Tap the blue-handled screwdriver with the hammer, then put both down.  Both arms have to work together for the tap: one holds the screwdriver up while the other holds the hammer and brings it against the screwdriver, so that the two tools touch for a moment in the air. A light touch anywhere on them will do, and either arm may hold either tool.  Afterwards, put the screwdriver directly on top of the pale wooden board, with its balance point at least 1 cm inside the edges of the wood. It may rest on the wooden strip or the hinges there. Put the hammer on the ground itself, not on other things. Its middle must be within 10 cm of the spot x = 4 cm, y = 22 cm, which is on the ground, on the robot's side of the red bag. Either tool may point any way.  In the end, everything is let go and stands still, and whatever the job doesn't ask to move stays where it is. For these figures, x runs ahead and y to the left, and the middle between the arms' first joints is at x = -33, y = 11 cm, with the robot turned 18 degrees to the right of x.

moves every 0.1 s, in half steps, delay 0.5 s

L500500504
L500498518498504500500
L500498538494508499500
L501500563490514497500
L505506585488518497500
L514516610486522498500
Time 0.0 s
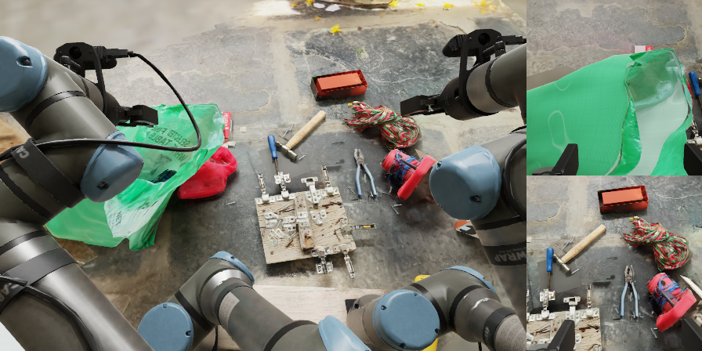C562 R582630357496587548600500507088 L431629348500587549600497505087

L527528632484524500500
L545548652482526500500
L568568667480530500500
L597592676479532504500
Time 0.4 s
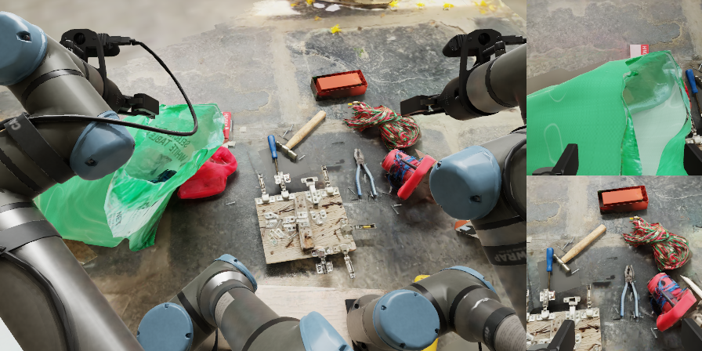C562 R582630357496587548600500507088 L431630358505590544600496497087

L627614677479532506500
L656638672481532508500
L682658657481534508500
L704676636483534510500
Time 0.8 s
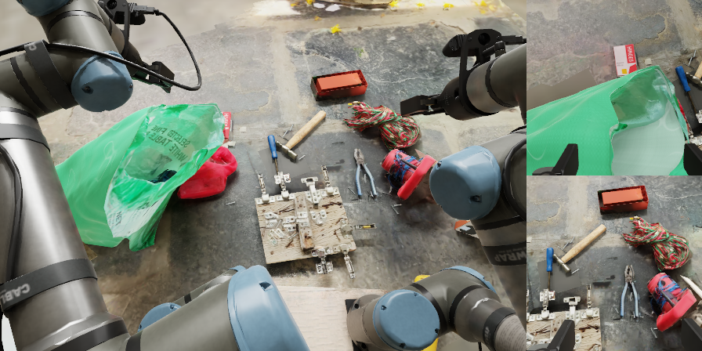C562 R582630357496587548600500507088 L439637385512594532598494481087

L717688609483532512500
L722694581484530514500
L716692550487528513500
L701680524491526511500
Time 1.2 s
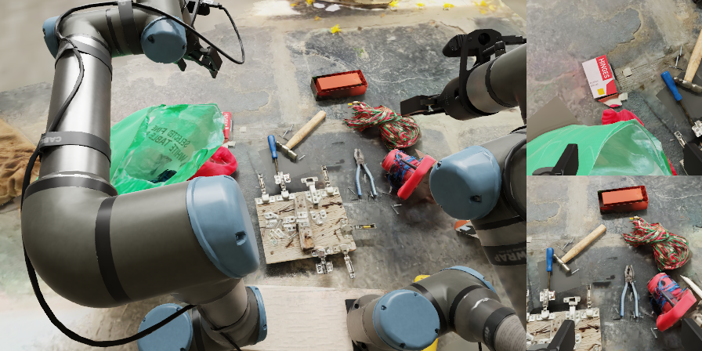C562 R582630357496587548600500507088 L466661417513598517592495461087

L676664506493522511500
L646638494495518509500
L608604488495514508500
L566564489498508504500
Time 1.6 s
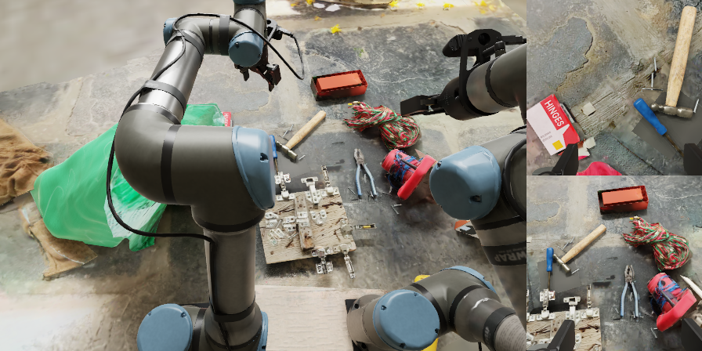C562 R582630357496587548600500507088 L506696433507600505583497444087

L529528495
L506508499
hold
hold
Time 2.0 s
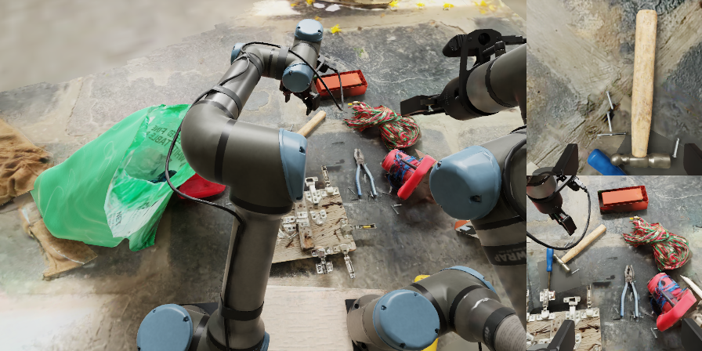C562 R582630357496587548600500507088 L534722433501600500576499434087

hold
hold
hold
hold
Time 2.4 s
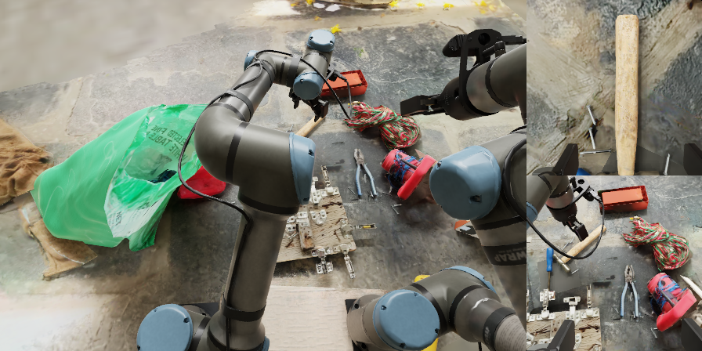C562 R582630357496587548600500507088 L537726432500600500575500433087

L500512498500500500472
L498524496500500500472
L498534496500500500473
L496534496500500500490
L496532496
L497528494
L496530496
L496532496
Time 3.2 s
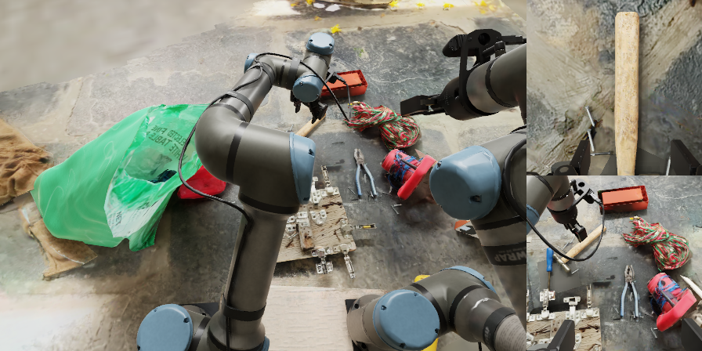C562 R582630357496587548600500507088 L537729432500600500575500433059

L496534498
L496532498
L496532498
L494530497
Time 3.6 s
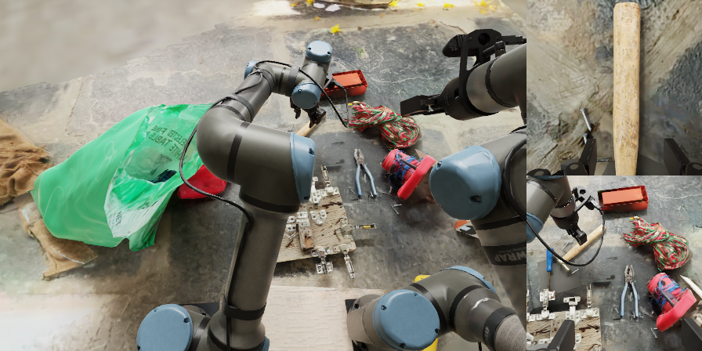C562 R582630357496587548600500507088 L537735431500600500575500433060

L496532498
L496532500
L498534500
L498532500
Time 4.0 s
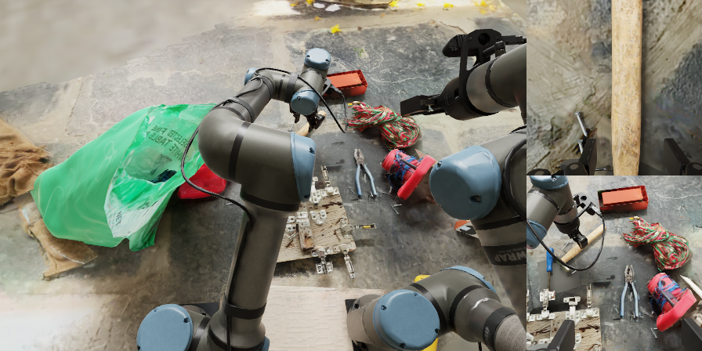C562 R582630357496587548600500507088 L537741430500600500575500433060

L498534500
L498530500
L498518500500502500460
L498506500500502500460
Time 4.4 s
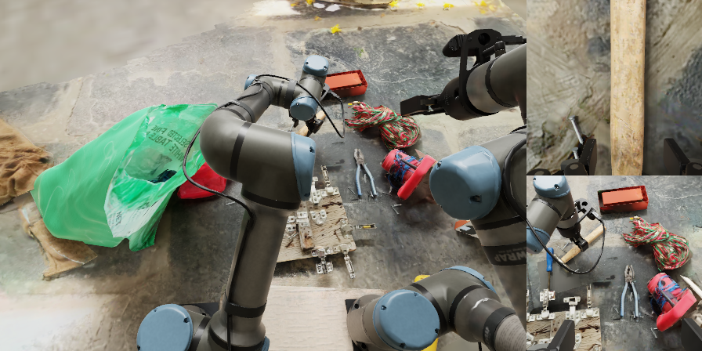C562 R582630357496587548600500507088 L536746430500600500575500433060

L498500500500502500460
L498500500500500500460
L498500500498500500467
L498500500498500500467
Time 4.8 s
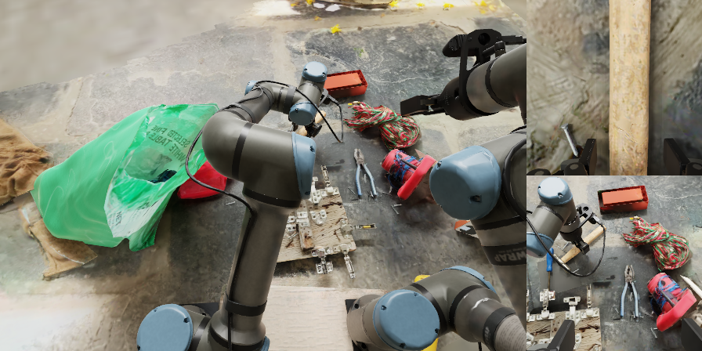C562 R582630357496587548600500507088 L536752430500600500574500433059

L498500500500500500467
hold
hold
hold
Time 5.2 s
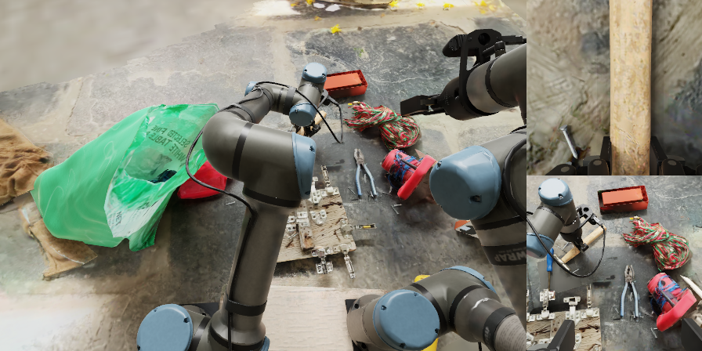C562 R582630357496587548600500507088 L536752430500600500574500433033

hold
L498484500
L498470500
L496446496
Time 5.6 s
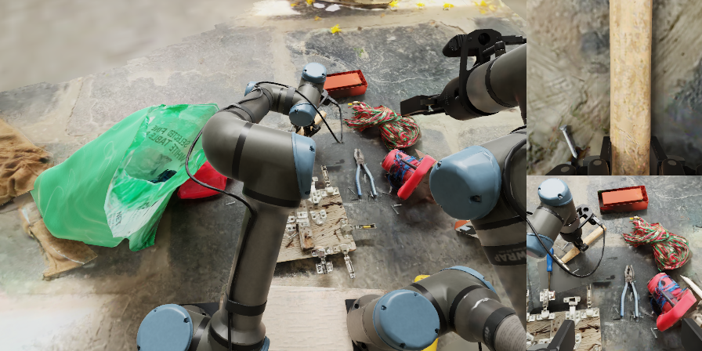C562 R582630357496587548600500507088 L536752430500600500574500433033

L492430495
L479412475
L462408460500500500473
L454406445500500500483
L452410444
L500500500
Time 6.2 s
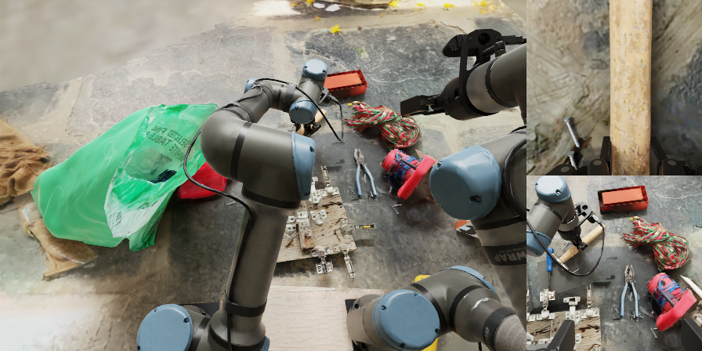C562 R582630357496587548600500507088 L536745429500600500574500433027

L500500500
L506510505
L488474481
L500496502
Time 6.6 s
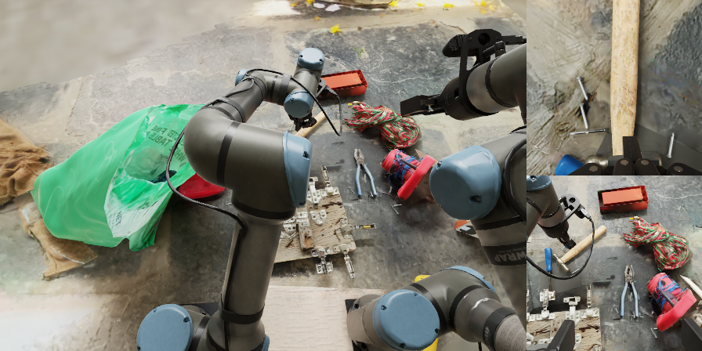C562 R582630357496587548600500507088 L528729420500600500574500433000

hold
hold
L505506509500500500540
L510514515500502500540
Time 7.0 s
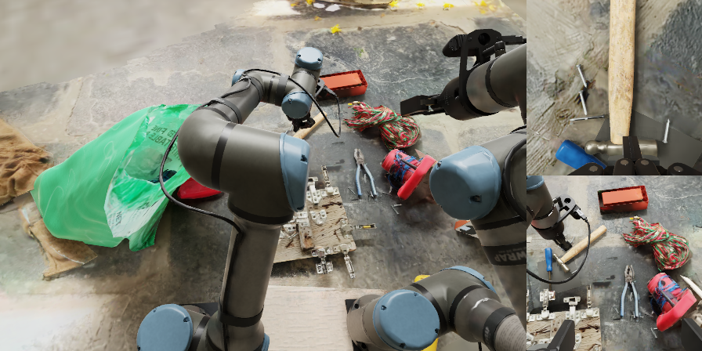C562 R582630357496587548600500507088 L529729419500600500574500433000

L514522520500502500540
L512522515500502500540
L512522515500502500533
L514522516500502500520
L516524518500502500507
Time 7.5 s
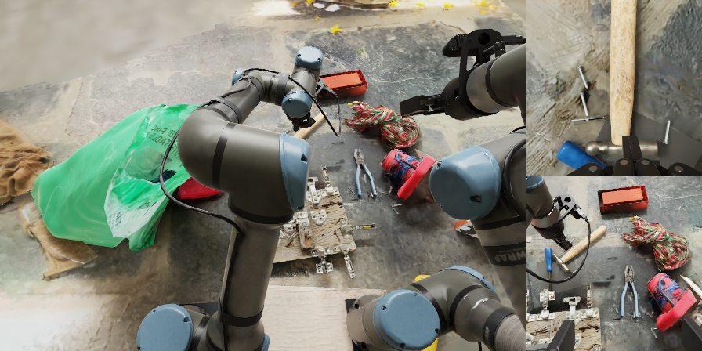C562 R582630357496587548600500507088 L529730421500600500574500433014

L514520516
L515522514
L515524514500502500500
L515528514
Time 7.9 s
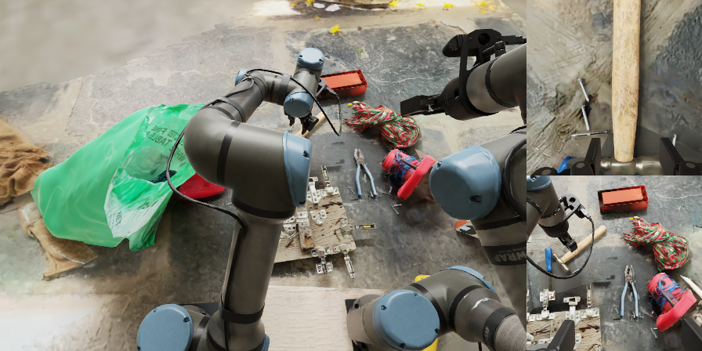C562 R582630357496587548600500507088 L531734424500600500573500432059

L511522513
L509524509
L507528507
L509532507
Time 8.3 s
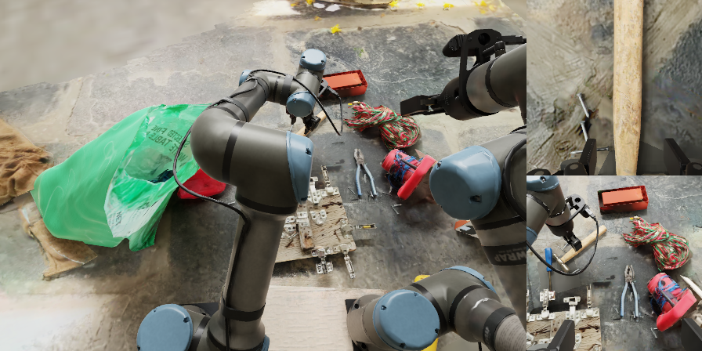C562 R582630357496587548600500507088 L533738427500600500573500431060

L507526507
L506528505
L504530500
L504534500
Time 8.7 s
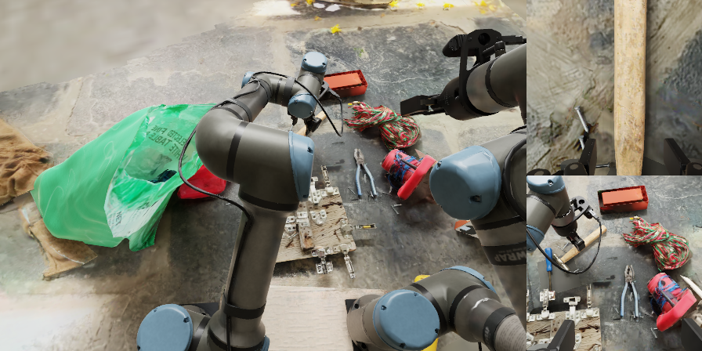C562 R582630357496587548600500507088 L535743429500600500572500431060

L502530498
L502520498500502500460
L502508498500502500460
L502504498498502500460
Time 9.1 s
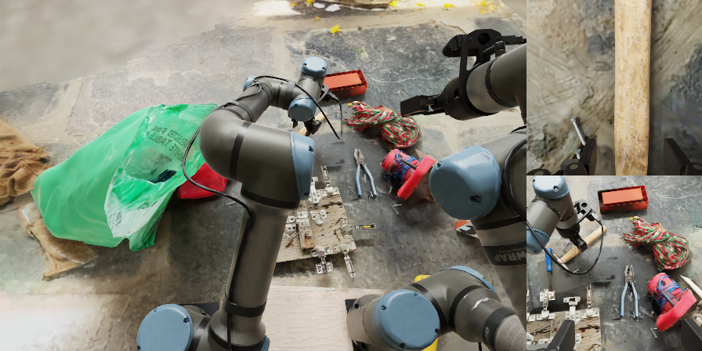C562 R582630357496587548600500507088 L536748430500600500572500431060

L500502496498500500460
L500502498500500500467
L500502498500500500467
L500502498500500500467
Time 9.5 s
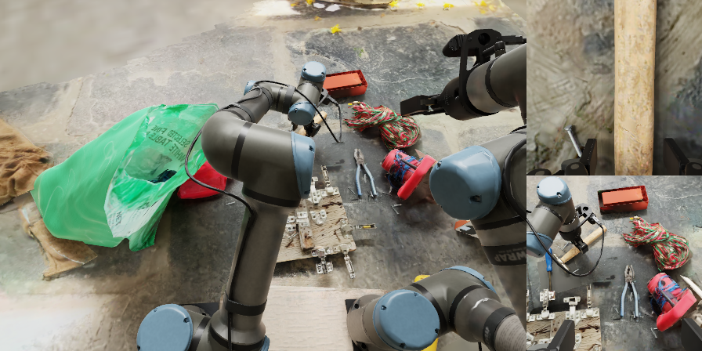C562 R582630357496587548600500507088 L536751430500600500572500430042

hold
hold
hold
hold
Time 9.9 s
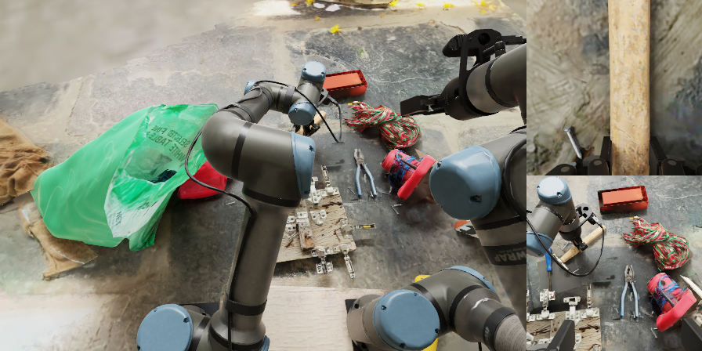C562 R582630357496587548600500507088 L536751430500600500572500430033

L500488498
L500472498
L497448494
L495430493
L479414475
L464408458
L454406445
L454408445
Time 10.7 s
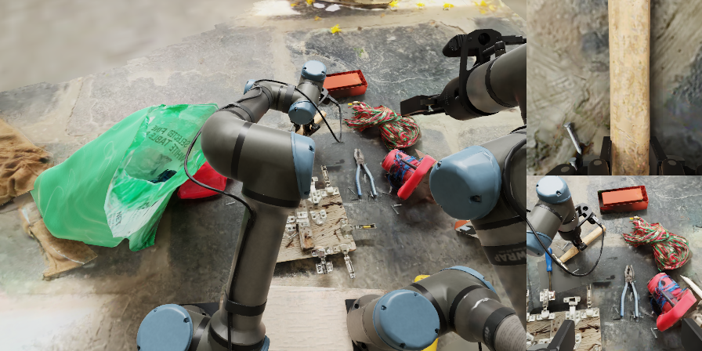C562 R582630357496587548600500507088 L536748429500600499572499430033

L470442464
L487472487
hold
hold
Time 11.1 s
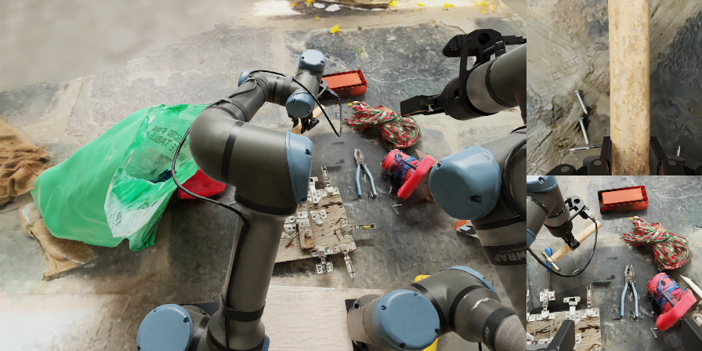C562 R582630357496587548600500507088 L530732423500600500572500430033

hold
L495490493500502500490
L479470471500510500490
L455442439500520500490
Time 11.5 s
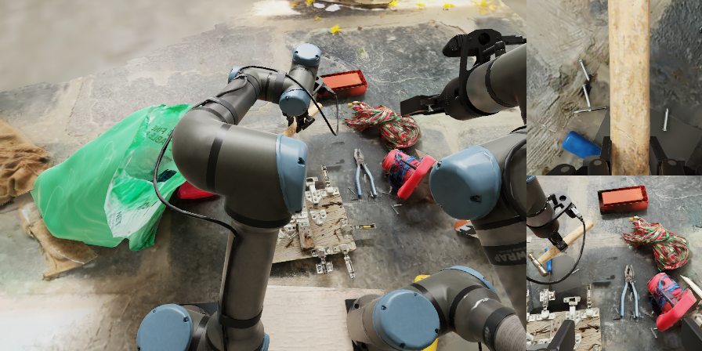C562 R582630357496587548600500507088 L527725418500600500572500430033

L434418406500532500490
L420408374502538500490
L412410347502544500490
L409424325502548500490
L412442315500550500490
L420462314500548500490
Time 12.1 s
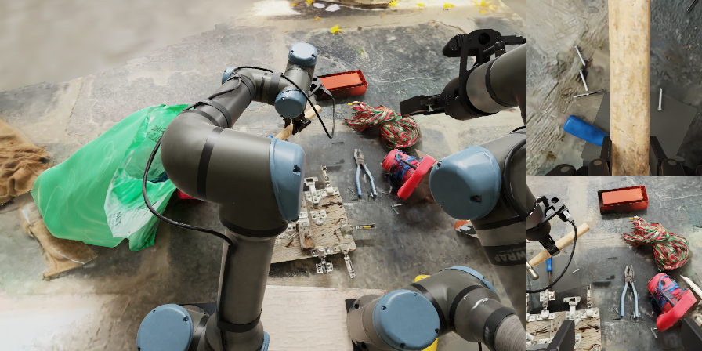C562 R582630357496587548600500507088 L520717409500600499564499423033

L431482327502542500490
L444498349502536500490
L461508383502528500490
L478508427500518500490
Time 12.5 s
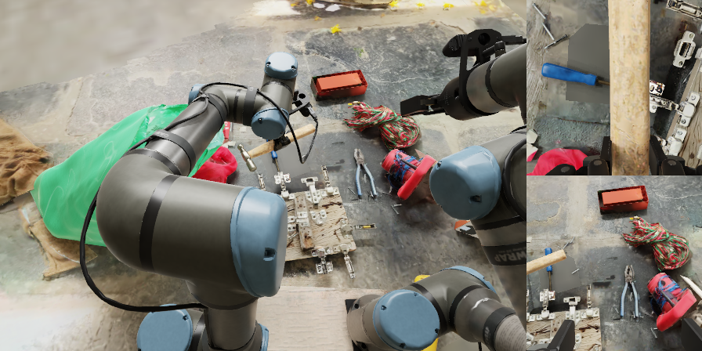C562 R582630357496587548600500507088 L503703378500600500538500407033

L491504469500508500490
L497500494
hold
hold
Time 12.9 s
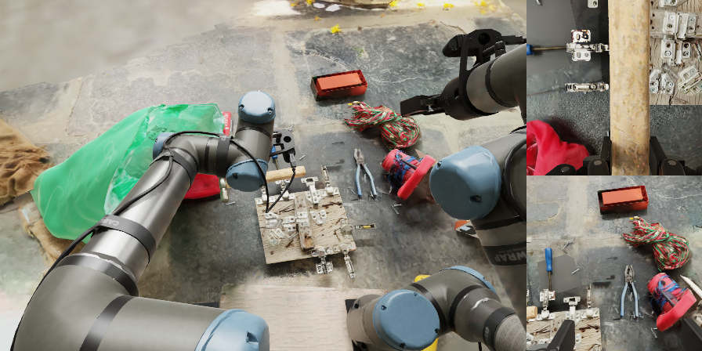C562 R582630357496587548600500507088 L492701349500600500514500401033

hold
L483510492
L439538471500496500490
L390572439500492500490
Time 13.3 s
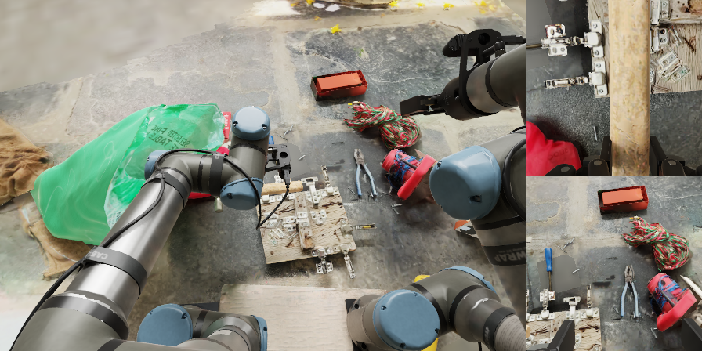C562 R582630357496587548600500507088 L491702345500600500511500401033

L365596408500490500490
L373604391500490500490
L405594397500492500490
L444564425500494500490
L478528465
L495506493
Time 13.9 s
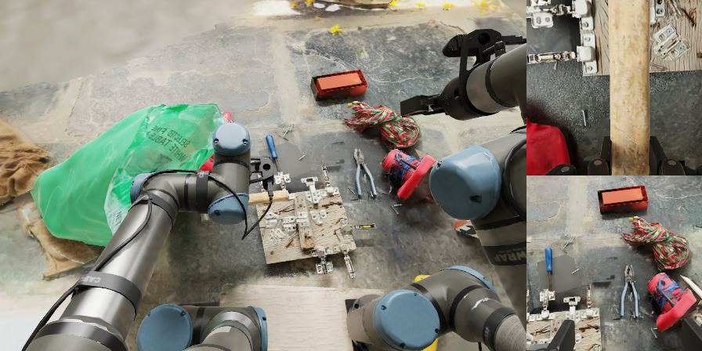C562 R582630357496587548600500507088 L475713335500600500515500401033

hold
hold
hold
hold
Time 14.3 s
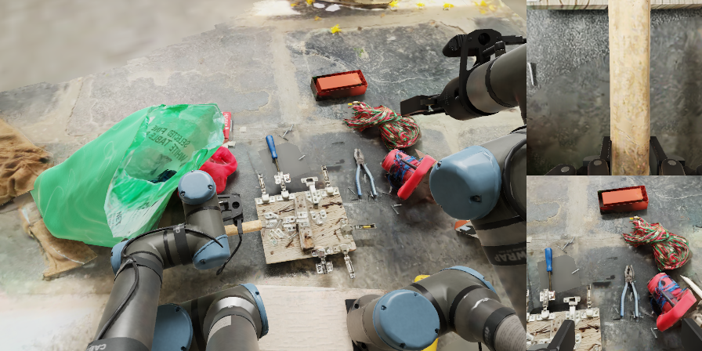C562 R582630357496587548600500507088 L462726320500600500519500402033

R495502506
R483510524496500500500
R464522550492498501500
R443536578488496501500
R423552598486496500500
R405570614482496500500
R390592622480496500500
R379616627478496500500
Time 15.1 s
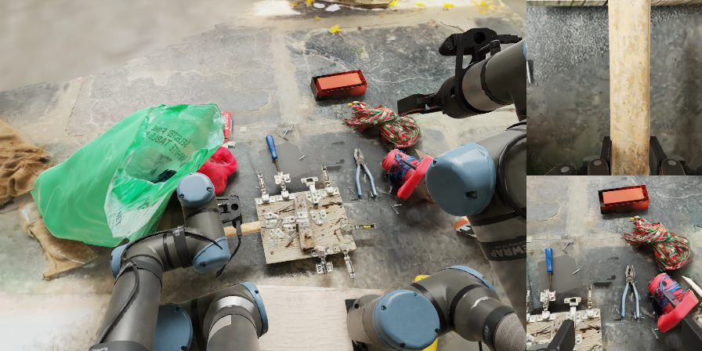C562 R580632360497589546600500507088 L462726320500600500519500402033

R369640626476496499500
R366662618476496499500
R363680605476496497500
R367696588476496497500
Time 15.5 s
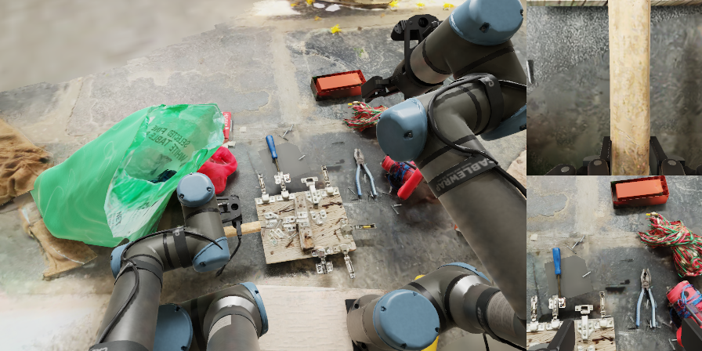C562 R564644380495593536599501510088 L462726320500600500519500402033

R375702573476498495500
R387702554478498496500
R401692535480498496500
R419674521482498496500
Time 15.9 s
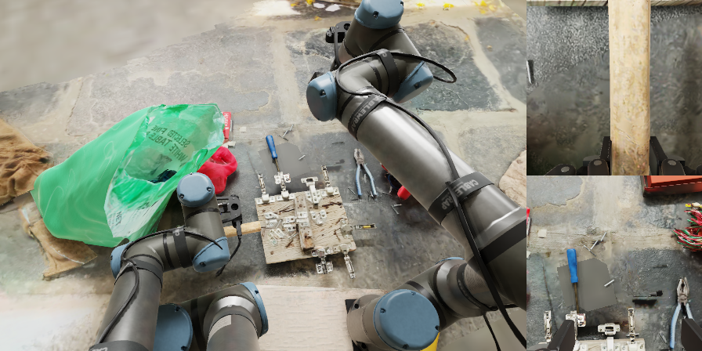C562 R539672402495597522599502512088 L462726320500600500519500402033

R436650511484498496500
R453614505490500497500
R472570499494500499500
R486530498
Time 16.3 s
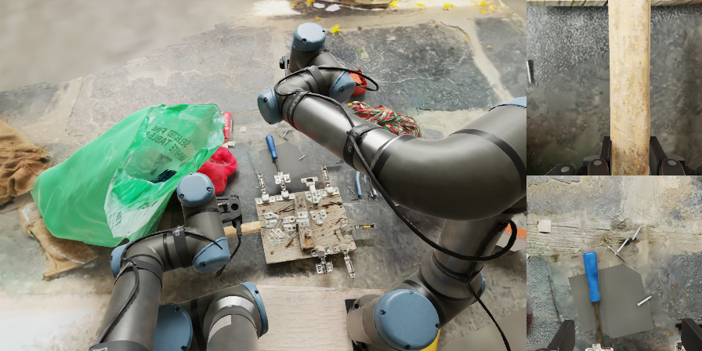C562 R518709413498600508599501514088 L462726320500600500519500402033

R496506500
R498500502
hold
hold
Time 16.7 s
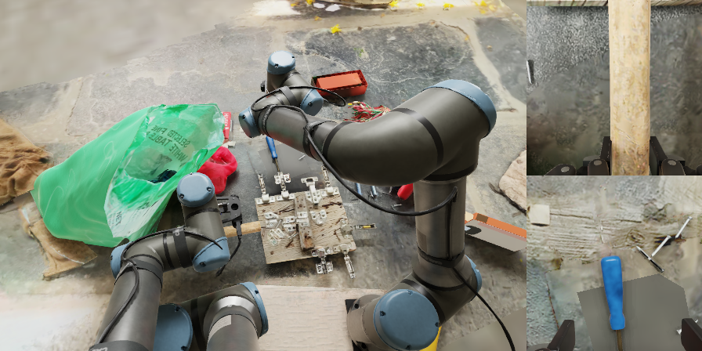C562 R509732414500600500599500514088 L462726320500600500519500402033

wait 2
R498514498500498500465
R496524496500494500465
R497534494500492500466
R499534494500492498482
R499534494500494498500
